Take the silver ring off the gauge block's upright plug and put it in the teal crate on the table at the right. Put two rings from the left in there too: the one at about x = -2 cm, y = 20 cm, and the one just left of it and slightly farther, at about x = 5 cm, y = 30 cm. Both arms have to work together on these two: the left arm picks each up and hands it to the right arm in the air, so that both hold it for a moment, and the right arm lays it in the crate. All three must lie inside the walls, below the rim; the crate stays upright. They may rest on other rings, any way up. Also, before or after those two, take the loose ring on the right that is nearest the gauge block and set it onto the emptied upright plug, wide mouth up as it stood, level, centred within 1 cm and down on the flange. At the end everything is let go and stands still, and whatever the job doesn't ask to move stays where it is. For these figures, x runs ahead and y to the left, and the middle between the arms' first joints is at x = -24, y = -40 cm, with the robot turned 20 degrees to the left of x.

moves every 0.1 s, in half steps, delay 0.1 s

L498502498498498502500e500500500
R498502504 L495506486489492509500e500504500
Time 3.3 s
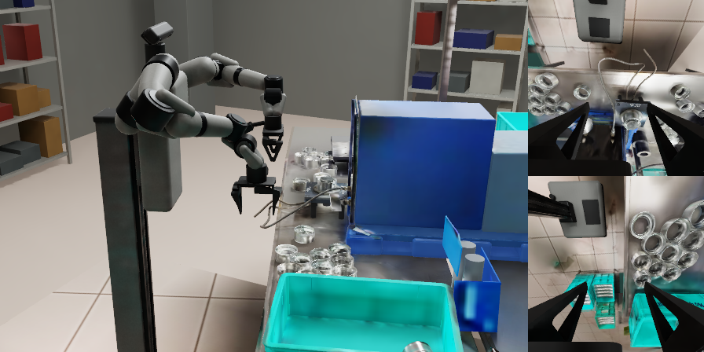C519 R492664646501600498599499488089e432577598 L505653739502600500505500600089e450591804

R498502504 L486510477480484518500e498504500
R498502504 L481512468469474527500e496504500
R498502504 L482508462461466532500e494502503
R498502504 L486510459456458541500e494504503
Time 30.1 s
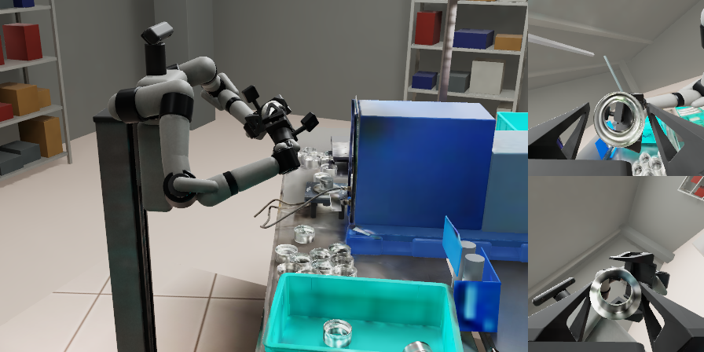C519 R505602695481454587540577550068e444633615 L503600693516454413420545461088e451605800

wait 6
R510518497492506501490e498496496
R541570486468518503490e494486483
R578644456436534507490e489470467
R610706396404550508490e485452453
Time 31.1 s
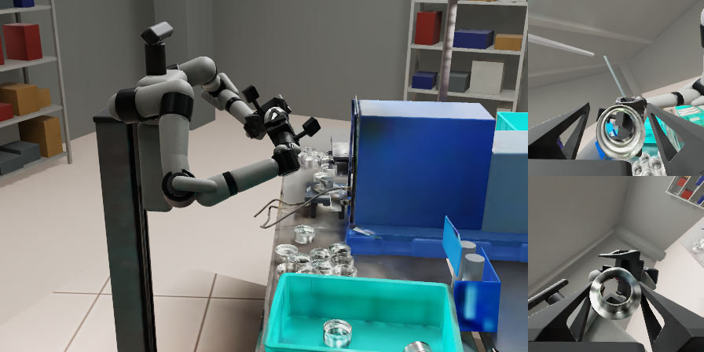C519 R510612693489466593541584535068e443631613 L503600693516454413420545461088e451605800

R616734319384560510490e480436446
R603730232372564511490e476424442
R555628313420540506490e484450465
R535594269418540506490e485446467
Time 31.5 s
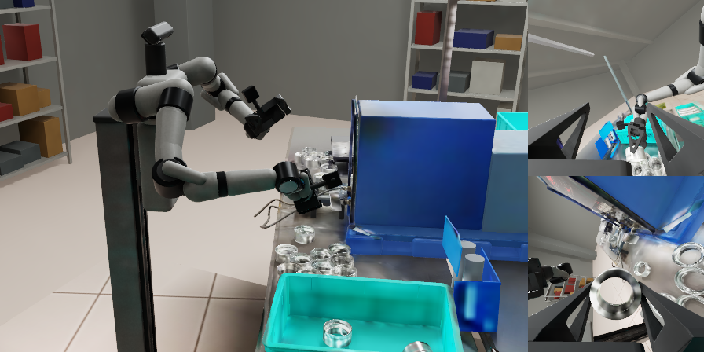C519 R530657655526542587531582451068e439620603 L503600693516454413420545461088e451605800

R517578197399546510490e483434468
R508564240419540510490e485446473
R483510238424538508490e483444476
R474474249422534506490e486446481
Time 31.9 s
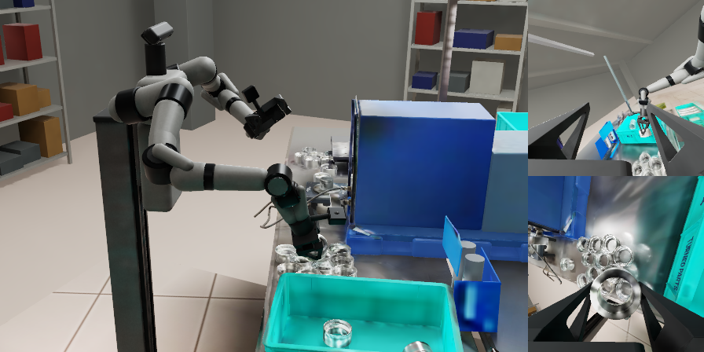C519 R531671605540582541506543410068e435609597 L503600693516454413420545461088e451605800

R469484292437528509490e488458485
R469460330452522505490e491462489
R488462403470512501490e495476494
R487478429476510502490e498486496
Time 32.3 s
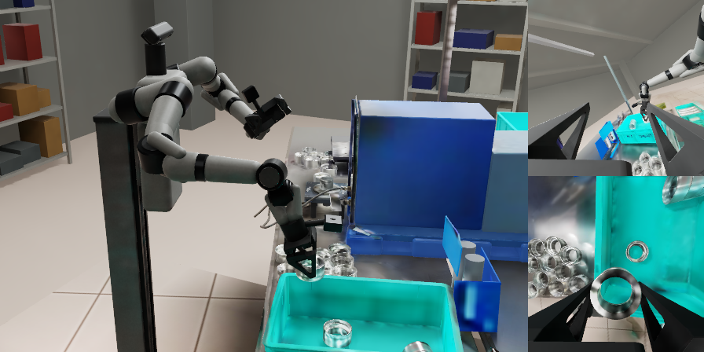C519 R525668570539592503489507401068e434603595 L503600693516454413420545461088e451605800

R497482466488504499490
R505488493
R506490497
R503492494
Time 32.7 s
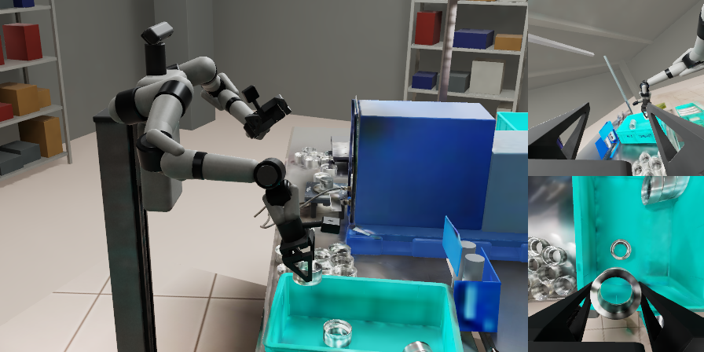C519 R524667564537593495486501401068e433601595 L503600693516454413420545461088e451605800

R503490492
R503492492
R502496496
hold
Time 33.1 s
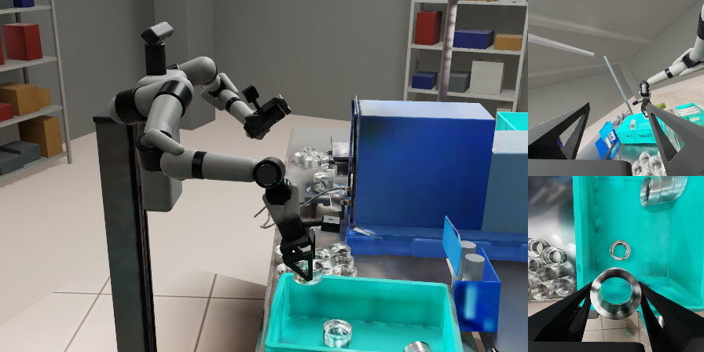C519 R524666564538592495486500401068e433601595 L503600693516454413420545461088e451605800

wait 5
L514510503502496502500e500500500
L554536517509486511500e500502500
L609576539519470524500e498504500
L656610572524454534500e498506502
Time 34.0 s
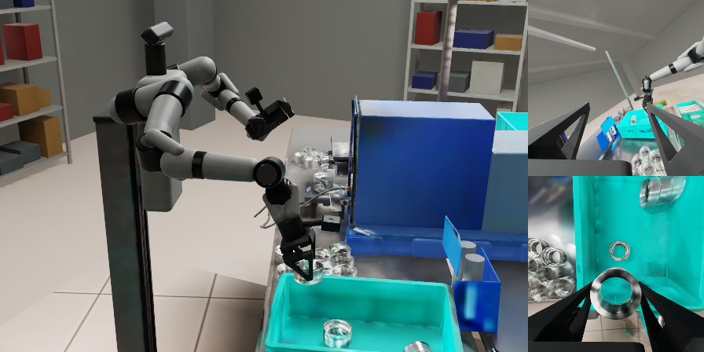C519 R524666564538592494486500401068e433601595 L509605695524458412420542458088e451605800

L683644614527442546500e496510500
L694668663528434553500e494512503
L681678713526426558500e494514503
L650686752522422562500e494514503
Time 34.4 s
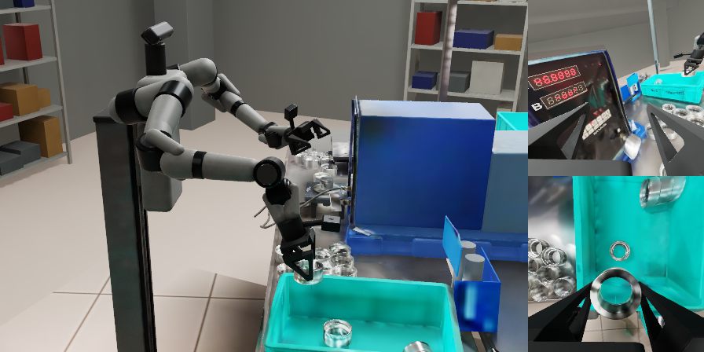C519 R524666564538592494486500401068e433601595 L546634721568490427431528433088e450607801

L575610659510454537500e496510500
L550606674506452538500e496510500
L539624725501438550500e496512500
L525598688504452538500e496508502
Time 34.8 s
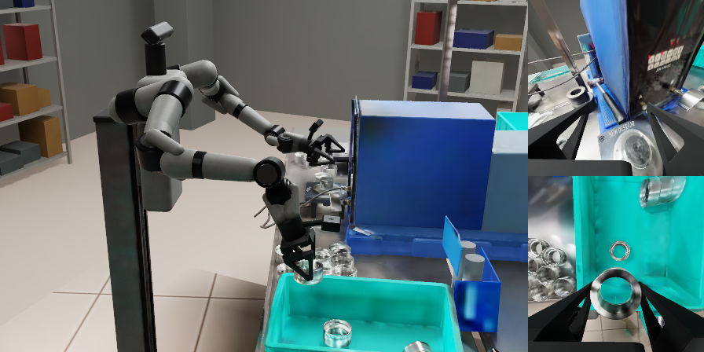C519 R524666564538592494486500401068e433601595 L564661761589522460457514411088e450609801

L489590672501456534500e494506503
L473594690492446539500e496510500
L454602734493436545500e494510501
L439582685492448537500e494508503
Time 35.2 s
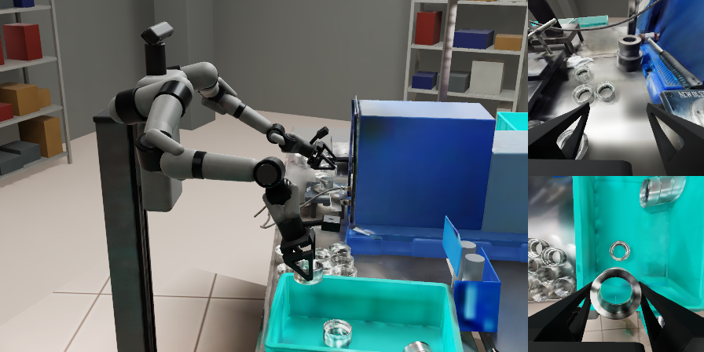C519 R524666564538592494486500401068e433601595 L563681802588548494490505401088e449611801

L448554620488462523500e496506500
L467528570491476513500e496504500
L487508529496490504500e498502500
L497500506
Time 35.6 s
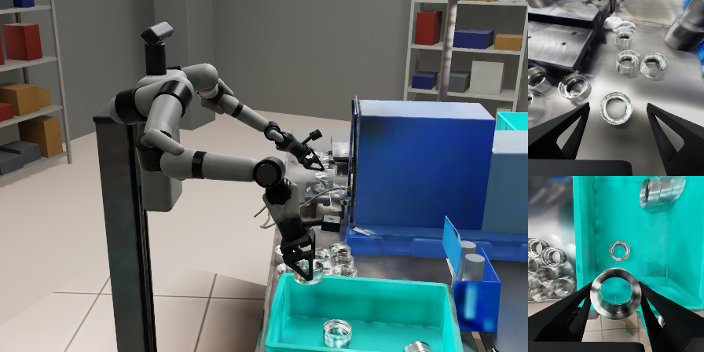C519 R524666564538592494486499401068e433601595 L554691825578561511513501401088e448611801

hold
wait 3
R498510500500500504490 L504504502
R498522500501500506490 L506506503
R498528502505500508490 L509504505
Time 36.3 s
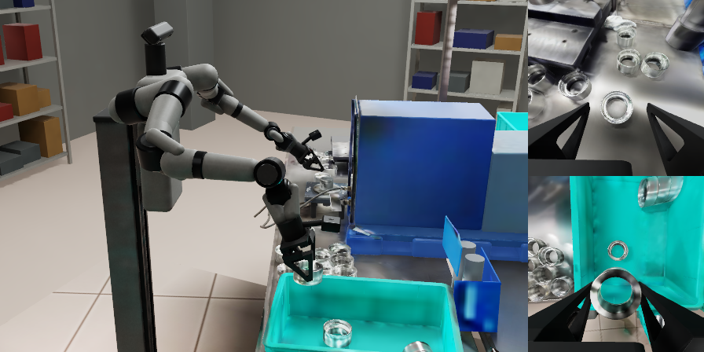C519 R524666562537592492486497401068e434601595 L553692825578561511514500401088e448612801

R499530512507498507490 L510506501
R499528510505500508490 L512504503
R499526510505500508490 L514502503
R499528510505500510490 L512502501
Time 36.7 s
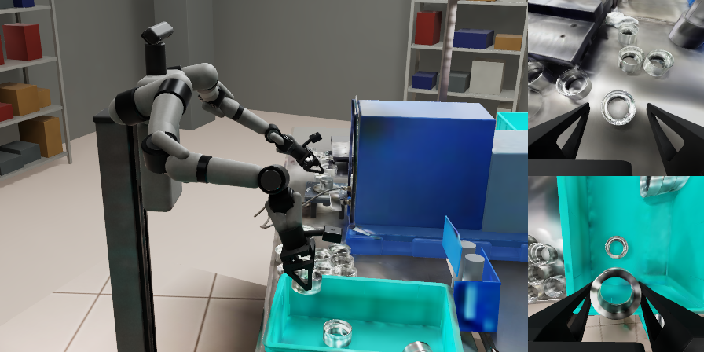C519 R523672562533594493486497401068e437603596 L554694826578562511514500401088e449614800

R499528510505500510490 L512502501
R501526510505500508490 L512502503
R503526512505498508490 L512502503
R501528510505500508490 L512504501
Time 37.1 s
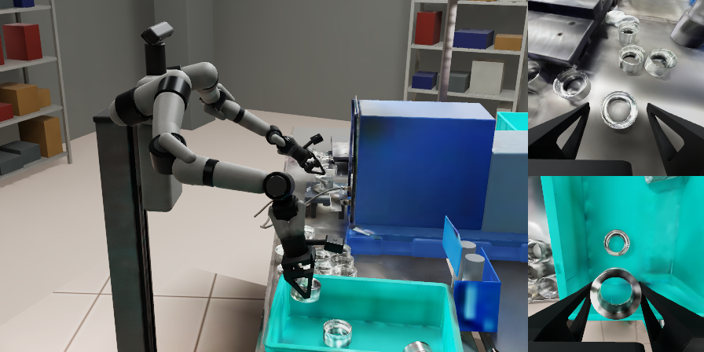C519 R522677562527596493486497401068e441604598 L555696826578561511514500401088e450616798

R501526510505500508490 L510504501
R501528512505500508490 L508504501
R501526510505500508490 L510504503
R503528512505498508490 L510504503
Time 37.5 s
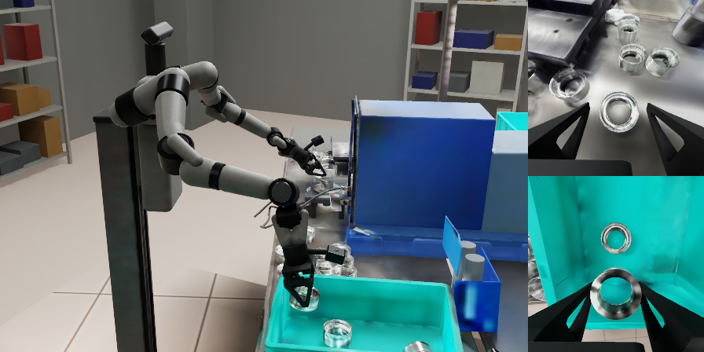C519 R522683561522597494485497401068e445605601 L556698826578561511514500401088e452618797

R503528512505498506490 L508506501
R507526513 L508504499
R505528512 L506506501
R503530512 L506504501
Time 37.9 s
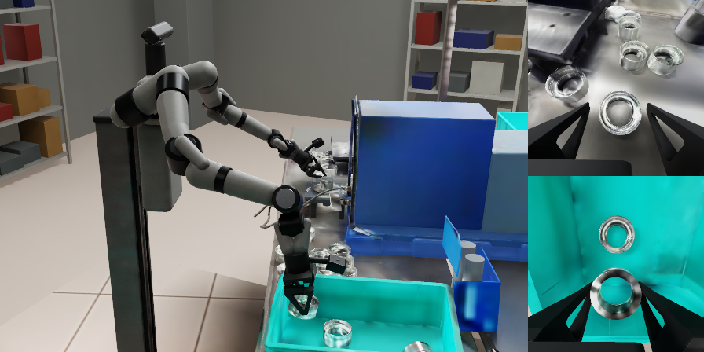C519 R521688562519598495486497401068e449606604 L557700826578562511514500401088e453620795

R501530510 L506504499
R501530510 L508504499
R501532510 L508502501
R501532510 L508502501
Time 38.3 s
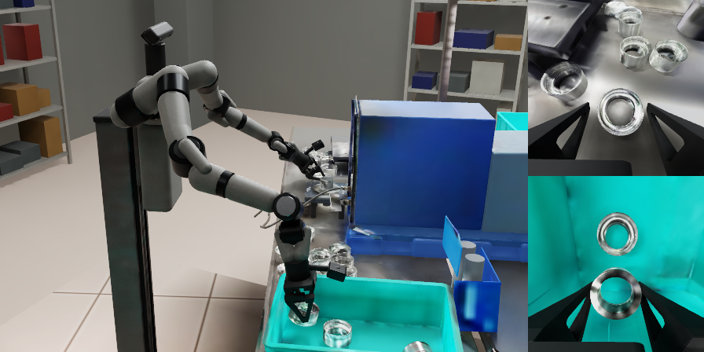C519 R522693561519598495486497401068e451609606 L556703826578562511514500401088e454622794

R501532514 L508502501
R503528514 L508504501
R503526512 L508504499
R501522510 L508504499
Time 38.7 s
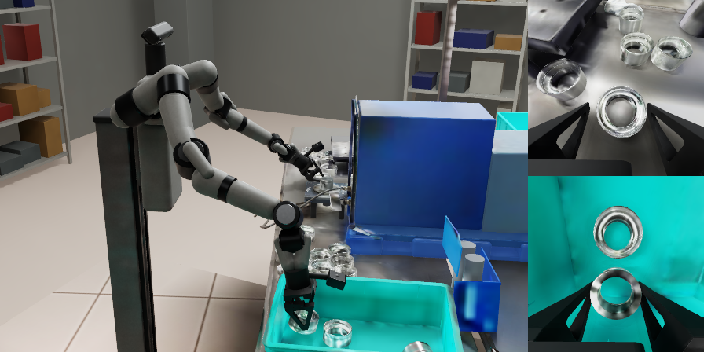C519 R522698562519598495486497401068e453611608 L557705827578562511514500401088e455623792

R503512510 L508502499
R507502509504500500514 L506498501502500500461
R507500509504500500513 L508494501502502500461
R505500508502500500512 L506492501502502498474
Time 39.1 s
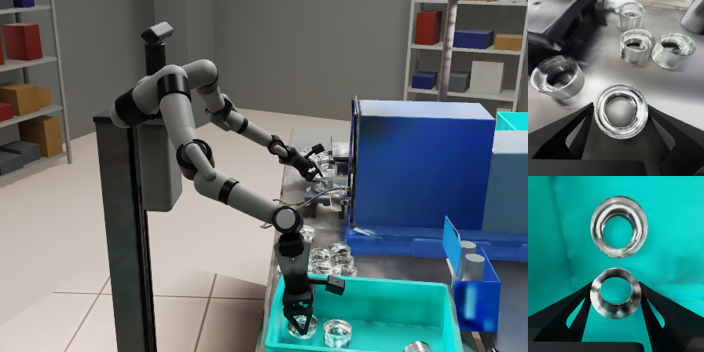C519 R521700562518598495486498401073e455612609 L557706826578562511514500401072e456624791

R501506512 L506494501500500498483
R495510513 L504494504500500498482
R497510512 L504494502500500500482
R497508508 L504494502
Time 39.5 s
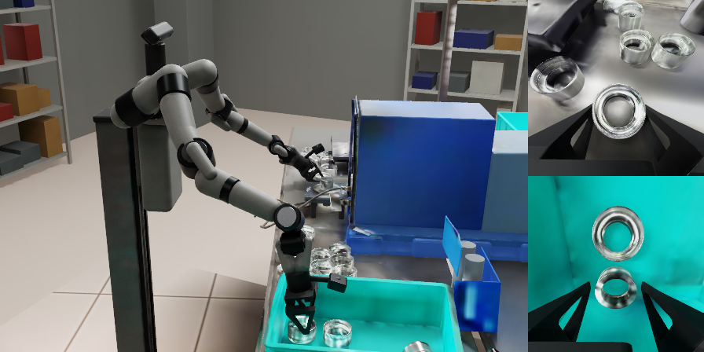C519 R523699562519598495485498401080e455611609 L557706826578562511514500401068e456624791

R496486504 L504474502
R498462502 L504454502
R499466494 L502462504
R494482483 L496484517
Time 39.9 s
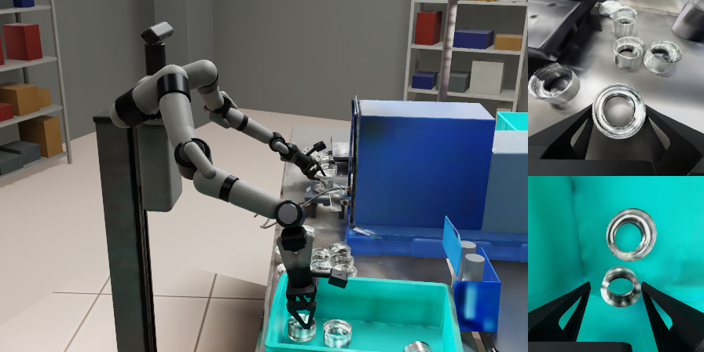C519 R523697565519598498487501401080e453611608 L558701824578562509512499401068e455622793

R495496490 L491504509
R495500494 L492506503
R496500496 L494504505
R498498496 L496502504
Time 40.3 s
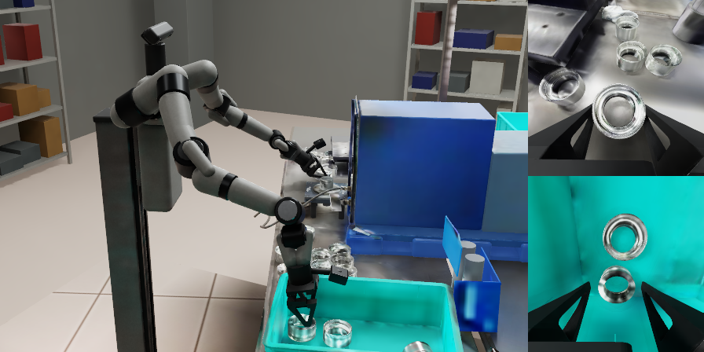C519 R523695564520598497486500401080e453610607 L558701825578562510513499401068e454621794

R496500496 L496502502
hold
hold
hold
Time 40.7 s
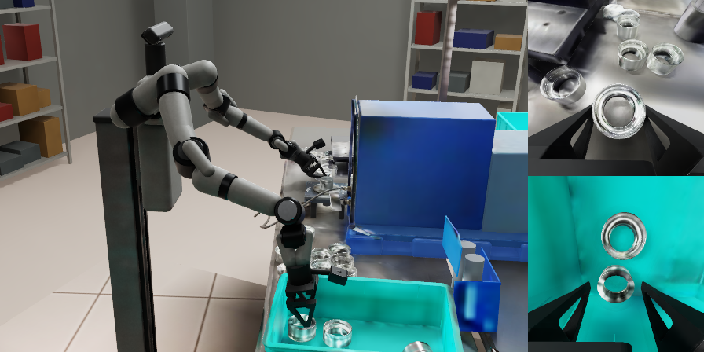C519 R523695563519598497486499401080e453609607 L557701826578562510513500401068e454621794

hold
hold
R500492500 L500490496500502498490
R500482500 L497480492500502496490
R502464500 L488460465499512486490
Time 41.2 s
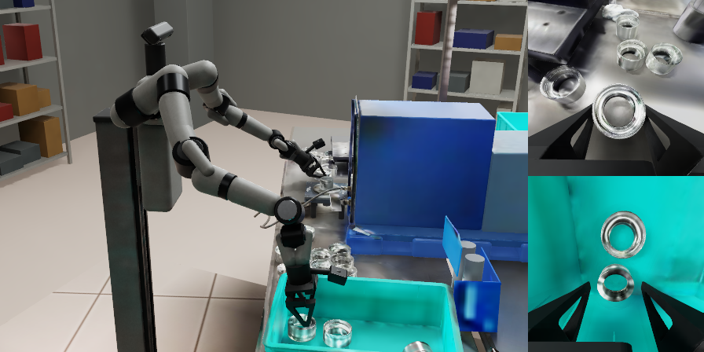C519 R523695564519598497486500401080e452609606 L557700825578562509513499401068e452619796

R502450498 L478446442498520478490
R502446496500500498500 L467444431498522476490
R501446494502498498500 L459450436498520478490
R501444506514494497500 L461450432498522480490
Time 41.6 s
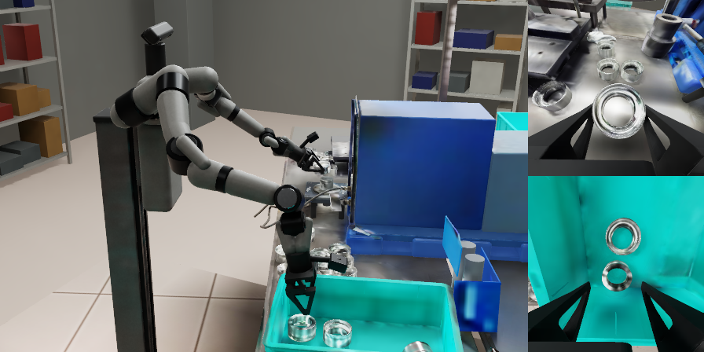C519 R522686564519598497486500401080e449605603 L554689812587549497500495400068e445612802

R500442522525492493500 L465448429498522478490
R502436544533490491500 L471440431498522476490
R498438561535488490500 L471442429498522476490
R494442577535486492510 L468444425496522476490
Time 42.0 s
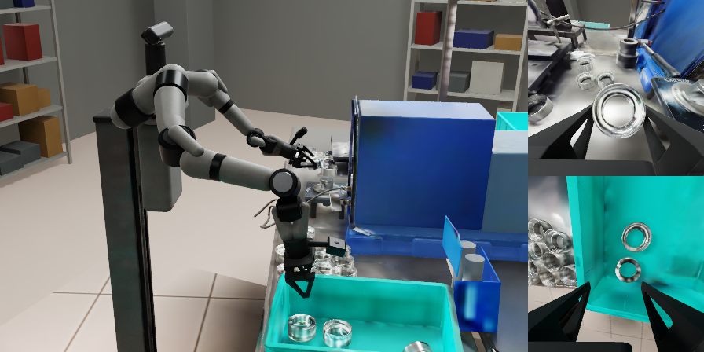C519 R522676570523596516493518402080e445599600 L547678798592534483484494401068e441603806

R490444581535488492510 L468444423496522476490
R484452582538488494506 L468444421498524476490
R486450582538488494500 L468442423498524476490
R488446582537488492500 L470442423496524476490
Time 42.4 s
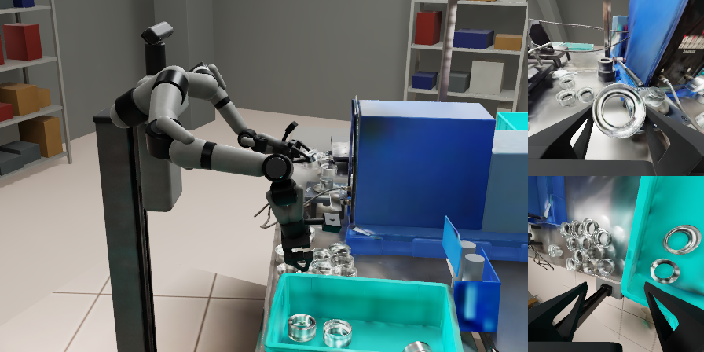C519 R521665587525587542503543410089e438593596 L540667782593518468469494405068e440597807

R491444585537486492500 L470442421495524474490
R488448584537486492500 L468442419495522474490
R492446583537488490500 L466444419496522476490
R491446585537488490500 L466442419496524476490
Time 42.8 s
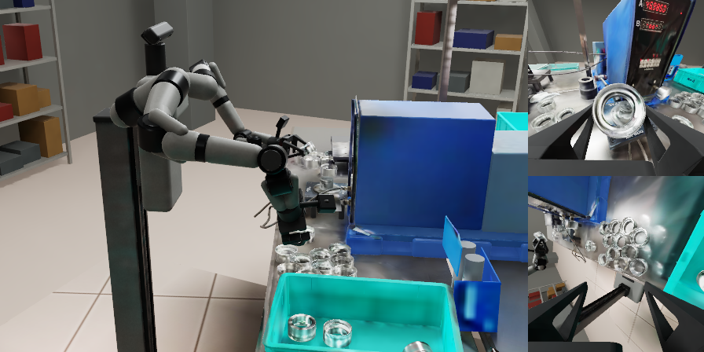C519 R518654605524572565513565425089e434589595 L535655767589501454454498411068e440595807

R490446583537488492500 L466442421495524474490
R492444583537486492500 L466442419493524475490
R492446583537486490500 L468440419493522475490
R491446585537486490500 L470436419493522473490
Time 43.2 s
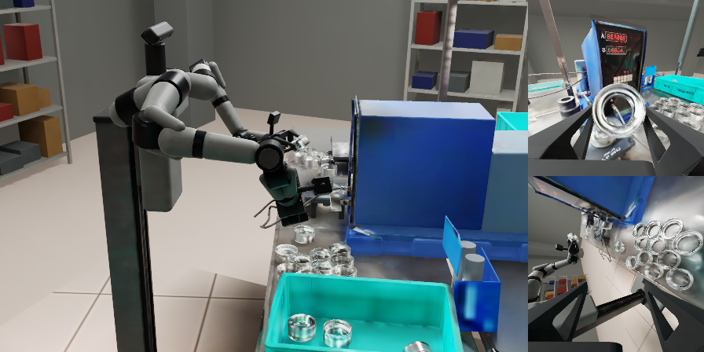C519 R516644622521551583522581445089e431588594 L528645752579487440441505420068e440595807

R489446586537486492500 L469434417493524473490
R489444586537488492500 L470434419493524473490
R491444585539488490500 L468430419491524473490
R489446586539486490500 L470428419491522473490
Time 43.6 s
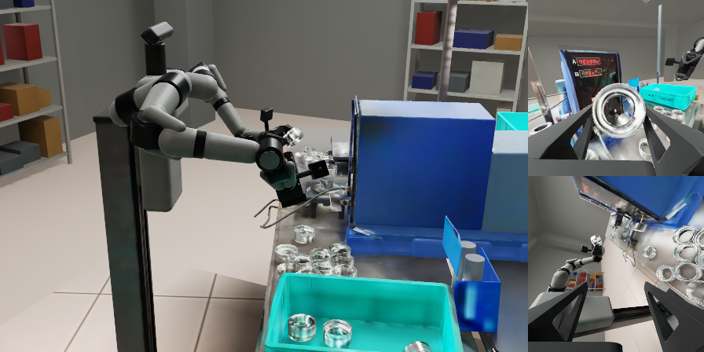C519 R514633639515527595531590470089e431588594 L521634736566473430430513430068e440598807

R491446585539486492500 L468430419493524473490
R491442589539486492500 L468432419493524471490
R491442589539486490500 L468432419493524471490
R489442588541486490500 L465432417493524473490
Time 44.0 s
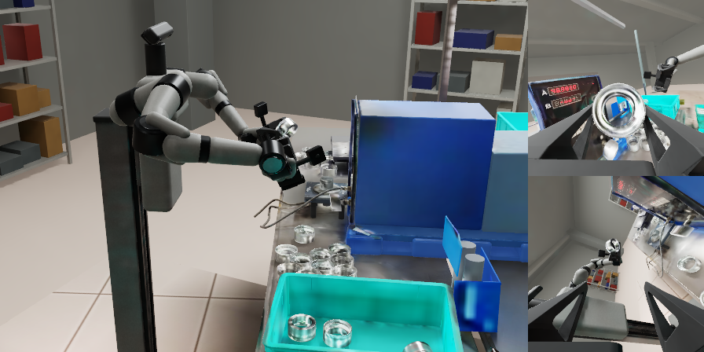C519 R512623656507502600537593496089e432592594 L515623721549461422423523440068e440604806

R489442588541486490500 L465430417493524473490
R489442588541486490500 L466428419493524471490
R491440587541488490500 L464430421491524471490
R492446577537488492500 L466436427491522475490e529538471
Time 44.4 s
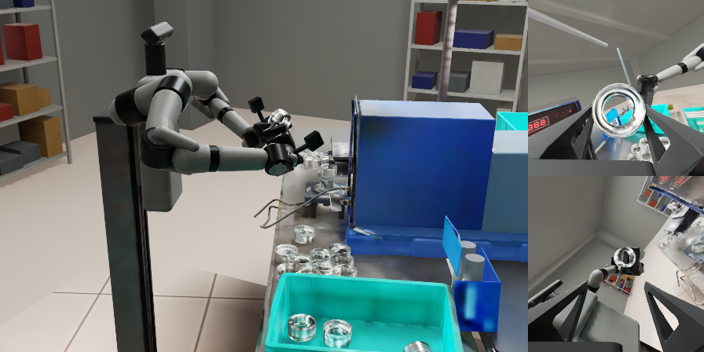C519 R510612673497475597541588524089e436601596 L509611706528452417419535452068e441614803

R491454569531490493500 L469442435494518479490e535528470
R495462553523492494500 L479452450496514480490
R496468543519494494500 L482460462496512484490
R500482522510498495500 L488478477497508490490
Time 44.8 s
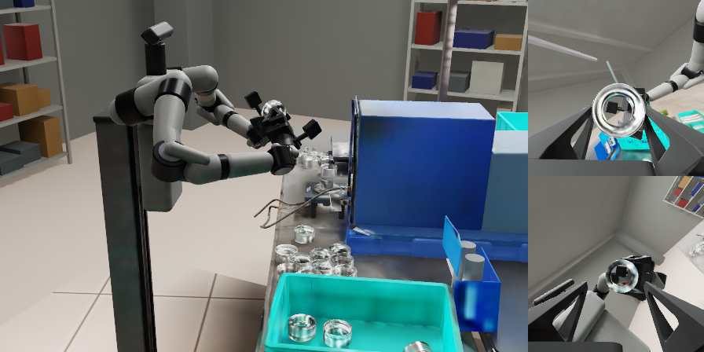C519 R508604685489457590542580543089e440609600 L504602695513446417419543460068e446620798

R501490508 L495492490
R502496502 L496496496
R502496502 L494494497e506496499
R502496500 L492492497
